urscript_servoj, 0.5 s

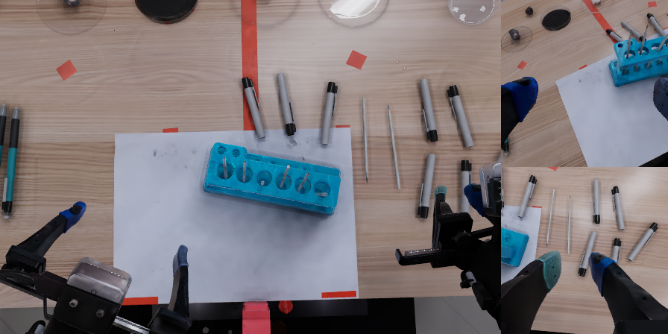R joints -42 19 9 122 19 3 -38, 200 -205 129, 67 6 -74, 8 -100 -1, 24. L joints 58 -16 1 122 6 -8 -2, 172 117 164, 83 -32 -45, -42 -89 -15, 94. Camera 157 8 698, 13 -1 -99, -3 -100 0
servoj([-0.7294, 0.3315, 0.1631, 2.1344, 0.3311, 0.0462, -0.6601]) # right
rq_move(190) # right
servoj([1.0078, -0.2760, 0.0109, 2.1293, 0.1131, -0.1392, -0.0388]) # left
rq_move(0) # left

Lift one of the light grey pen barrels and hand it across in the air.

servoj([-0.2717, 0.3399, 0.0508, 1.8978, 0.3432, -0.1243, -1.1937]) # right
rq_move(191) # right
